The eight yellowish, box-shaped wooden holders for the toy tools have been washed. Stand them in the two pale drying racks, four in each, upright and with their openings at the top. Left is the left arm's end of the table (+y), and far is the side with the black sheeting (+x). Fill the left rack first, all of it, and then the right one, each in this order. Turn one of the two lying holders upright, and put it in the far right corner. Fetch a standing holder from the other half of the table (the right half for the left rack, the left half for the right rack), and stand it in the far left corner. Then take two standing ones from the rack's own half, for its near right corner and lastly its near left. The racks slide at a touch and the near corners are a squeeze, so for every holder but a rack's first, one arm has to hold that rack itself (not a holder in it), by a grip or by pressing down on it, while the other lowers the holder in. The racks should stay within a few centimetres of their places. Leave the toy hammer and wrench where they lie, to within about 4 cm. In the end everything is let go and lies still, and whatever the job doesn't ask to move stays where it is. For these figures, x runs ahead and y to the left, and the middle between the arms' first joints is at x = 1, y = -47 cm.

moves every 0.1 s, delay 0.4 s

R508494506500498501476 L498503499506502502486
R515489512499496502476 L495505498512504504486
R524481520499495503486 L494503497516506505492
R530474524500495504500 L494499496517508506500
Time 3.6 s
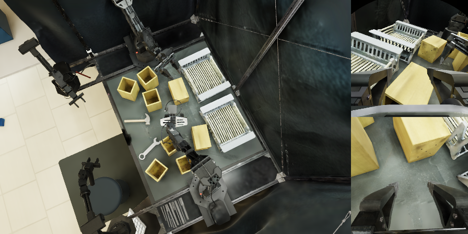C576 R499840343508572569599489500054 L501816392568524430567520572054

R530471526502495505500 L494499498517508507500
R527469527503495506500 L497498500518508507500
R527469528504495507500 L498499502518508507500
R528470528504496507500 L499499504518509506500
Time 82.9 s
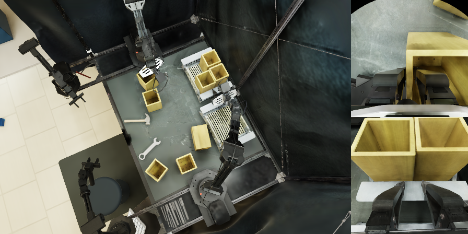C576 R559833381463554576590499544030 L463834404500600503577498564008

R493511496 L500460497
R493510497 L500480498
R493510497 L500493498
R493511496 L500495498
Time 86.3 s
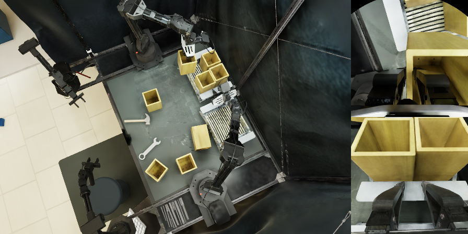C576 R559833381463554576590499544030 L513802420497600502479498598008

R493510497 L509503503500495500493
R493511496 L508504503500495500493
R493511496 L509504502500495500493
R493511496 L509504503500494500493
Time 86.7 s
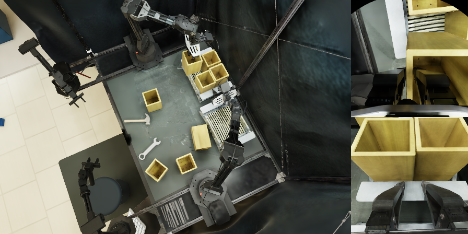C576 R559833381463554576590499544030 L519804421496600501468497595008

R493511496 L509504503500494500493
R493510497 L507503503500495501493
R493511496 L504501502
R493511496 L502501501
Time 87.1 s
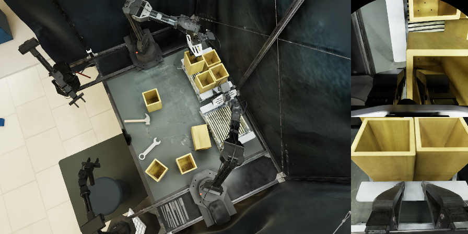C576 R559833381463554576590499544030 L521805421497600501464498593008

R493511496 L501501502
R493510497 L500501502
R493511496
R493511496
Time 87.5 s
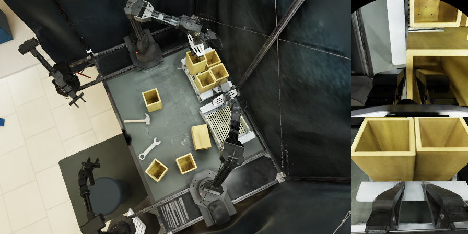C576 R559833381463554576590499544030 L524805421496600501460497592008

R493511496
R493511496
R493511496 L502502500500500499493
R493511496 L504505500
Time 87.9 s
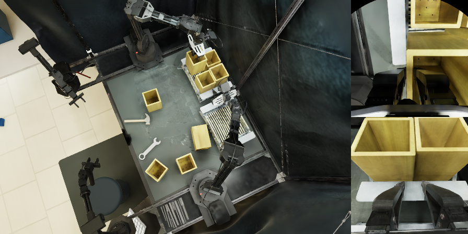C576 R559833381463554576590499544030 L524805421496600501459497591008

R493511496 L504505500500500498493
R493510497 L504506501
R493510497 L504507502501500499493
R493511496 L502506502
R493511496 L501508502501501499493
R493511496 L502509501
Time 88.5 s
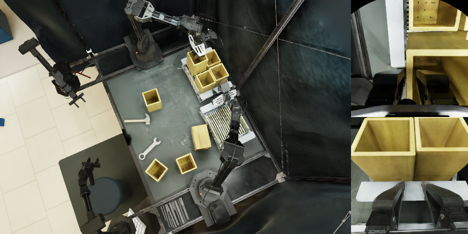C576 R559833381463554576590499544030 L525806421498600500459499591008

R493511496 L502508502
R493511496 L501508502
R493512496 L500510502
R493511496 L500509503
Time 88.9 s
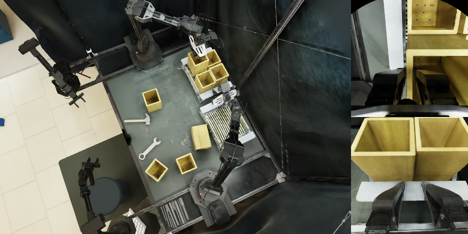C576 R559833381463554576590499544030 L526808421499600501459499591008

R493511496 L500510503
R493511496 L500511503
R493511496 L500510503
R493510497 L499510503
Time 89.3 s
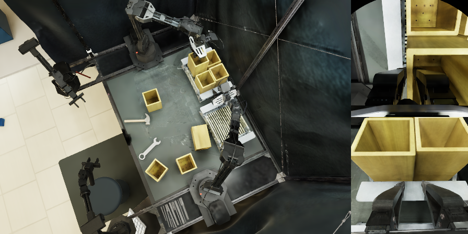C576 R559833381463554576590499544030 L527810421500600500459500591008

R493510497 L499510503
R493511496 L499510503
R493511496 L499510503
R493511496 L498511503
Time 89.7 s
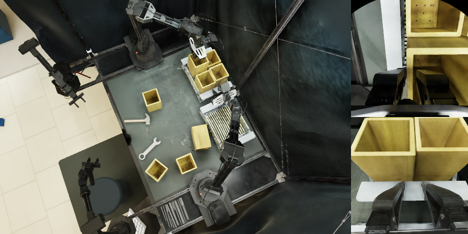C576 R559833381463554576590499544030 L527812421500600501459500591008

R493511496 L499510503
R493511496 L499510503
R493511496 L499510502500500502493
R493510497 L499509503
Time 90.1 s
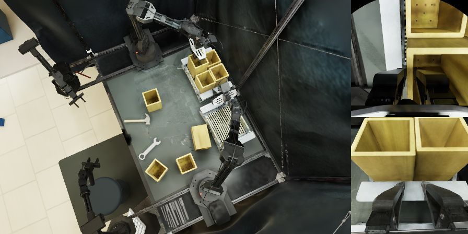C576 R559833381463554576590499544030 L527815421500600501459499591008

R493511496 L499510503
R493511496 L499511503
R493511496 L499510503
R493511496 L498510502500501502493
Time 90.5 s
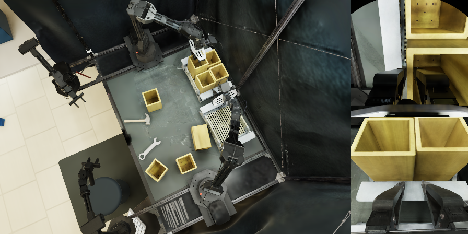C576 R559833381463554576590499544030 L527817421499600501459499591008

R493511496 L498510503
R493511496 L498510503
R493510497 L498510502
R493510497 L498511502
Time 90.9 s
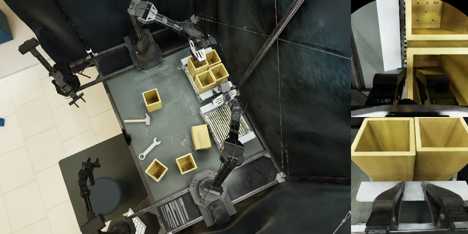C576 R559833381463554576590499544030 L527820421498600500459499591008

R493511496 L498510502
R493511496 L498510502
R493511496 L499510502
R493511496 L498509502
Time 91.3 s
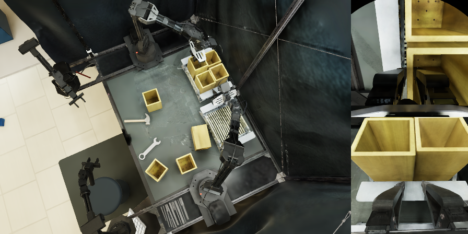C576 R559833381463554576590499544030 L527822421497600500459499591008

R493511496 L498510502
R493510497 L498510502
R493510497 L498510502
R493511496 L498510502
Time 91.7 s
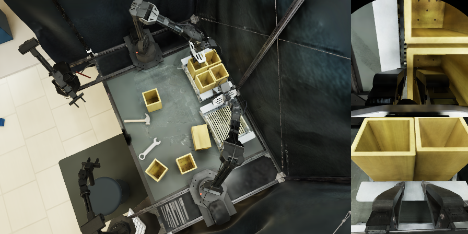C576 R559833381463554576590499544030 L527825421497600500459499591008

R493511496 L498509503
R493510496 L498510503
R493511496 L498510502
R493511496 L498511503
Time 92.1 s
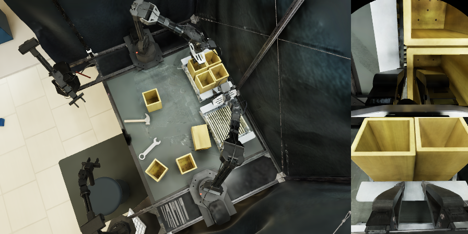C576 R559833381463554576590499544030 L527827421497600500459499591007

R493511496 L500500500500500500493
R493510497
R493510497
R493511496
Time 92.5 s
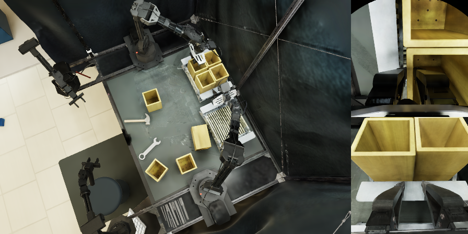C576 R559833381463554576590499544030 L527828421498600500459499591008

R493500496498499500523 L500501501500500500514
R493488496498499500523 L500501500500500500511
R495479494497500500514 L500500500500500500509
R499469493
R499465484499502498500 L500488500500501500508
R499465475499503497500 L500477500500500500508
R498472467498503497500 L500467500500500499505
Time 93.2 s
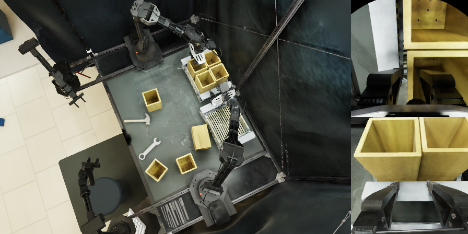C576 R557833379462556574589502545052 L527828421498600500459499591018

R496477463498502497500 L500461500
R496483461498502497500 L502462493500505492494
R497485460498502497500 L504464487501508486494
R497488461498503498500 L506470474501512482500
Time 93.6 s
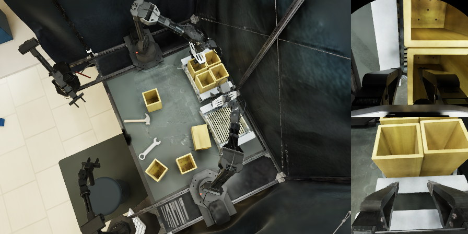C576 R557826373465560572591503542053 L527825421496600500459498591025

R498489460498503498500 L509475466500512481500
R499491460498503498500 L510481461500512481500
R500492460499503498500 L510484460500511482500
R501495460498503499500 L510487459500511482500
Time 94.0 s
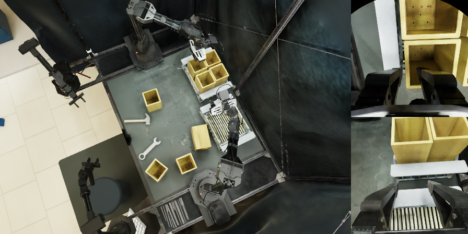C576 R556822359468564570592502540053 L528814419505600501464501593020

R501496460498504499500 L510488459500510483500
R500497460498504499500 L510490459500511484500
R499497460498503498500 L510493459500511484500
R499498460497503499500 L511495459501510485500
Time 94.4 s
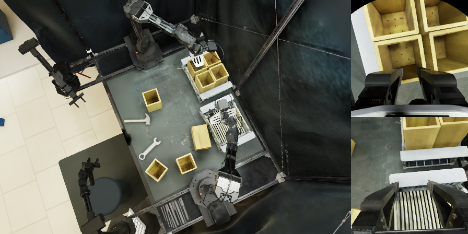C576 R554820345471566569593502537053 L531809406525597500477506597020

R499500460497502499500 L510497458501510485500
R499501460497503499500 L509497457501511485500
R499503459497503499500 L509498457501511484500
R498504459497503499500 L508499456501511484500
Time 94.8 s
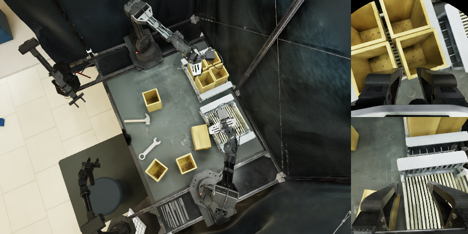C576 R553819331475569568594501534053 L535807393542590496489510599020

R498505460496503498500 L508501456500511484500
R498507460496503498500 L508504457500512484500
R498508460496503499500 L507507458501512484500
R498510461496504499500 L504515461502512485500
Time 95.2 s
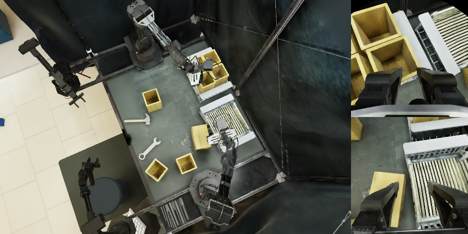C576 R552818316477571567595501531053 L538808379557582491501510600020

R497512461496504499500 L502522464503512486500
R495516462495504499500 L501526467503512486500
R496519464495504499500 L500527468503513486500
R496527471495504499500 L499527471503513487500
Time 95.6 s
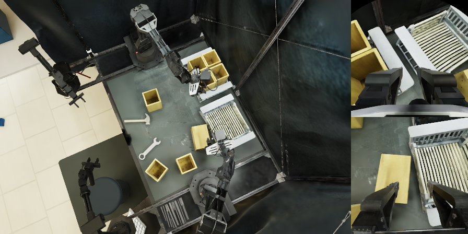C576 R551820302481573565596500528053 L542809365570570484514509599020

R496531478496504499500 L499525475503511488500
R497525487497503499500 L497518482503509491500
R497522494 L496512487503507493500
R497520499498501500500 L496509490502506495500
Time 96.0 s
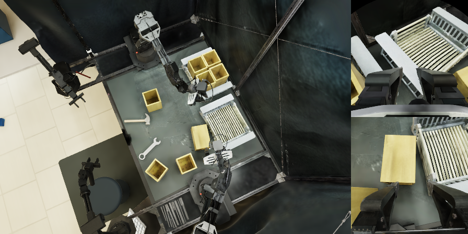C576 R549824289485576563597499524053 L544818354578558476525506597020

R498520500497502501500 L496509491502505496500
R497518500497501501500 L496508493502504497500
R498513500 L495505495501503498500
R499511500 L496502498
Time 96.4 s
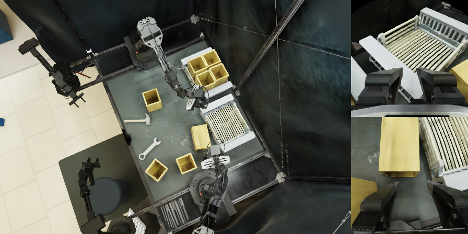C576 R548832285489577563598498521053 L545824349581550470534501594020

R499511500 L495501499
R499512500 L495501499
R499512501498501500500 L495501500
R499512501 L495501499
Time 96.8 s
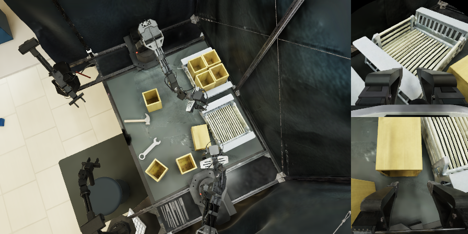C576 R548837285489578562598498520053 L545826347582548468537500593020

R498509500 L496499499
R499507499 L498498499
R500505500 L499498500
R500504499 L500498501
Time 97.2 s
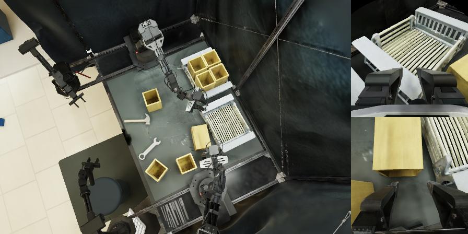C576 R547839285490578562598498519053 L545827347581548468537500593020

R500504499 L501497501
R500504499 L500498501
R500503499 L500498500
L501498500
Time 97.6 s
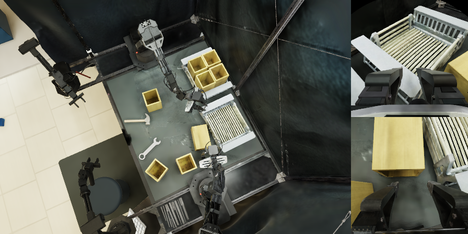C576 R547840286490578562598498519053 L544827346581548467538499593020

L501497500
L501498500
L501497500
L500498500
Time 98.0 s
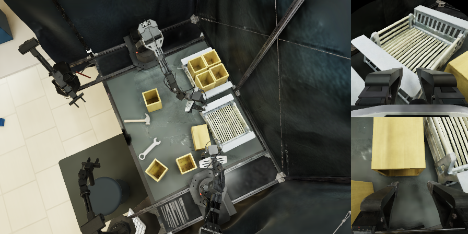C576 R547841285490578561598498519053 L544827346581548468538499593020

L501498500
hold
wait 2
R498507510502500501500 L501505500
R497514519505500501500 L501511500
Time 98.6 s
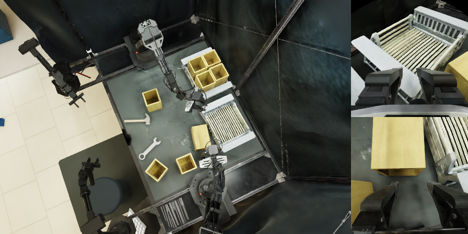C576 R547841285490579561598498519053 L544827346581548467538499593020

R497514519506501501500 L501517500
R499512514504503502500 L501523501502500500500
R499510510503503503500 L500525501
R499508509503503503500 L500524502
R498508508503504504500 L499523503
R497507508503504504500 L499521503
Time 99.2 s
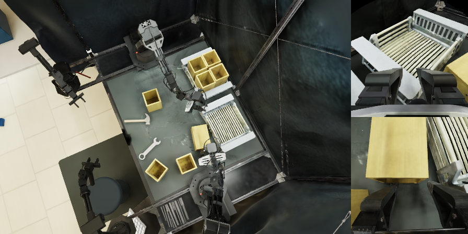C576 R546845291489576565598496521053 L544827346582546466538501593020

R497508510504504504500 L500521503
R496509512505503504500 L500521504
R497506510504503504500 L500519504
R499501507503503504500 L500518503
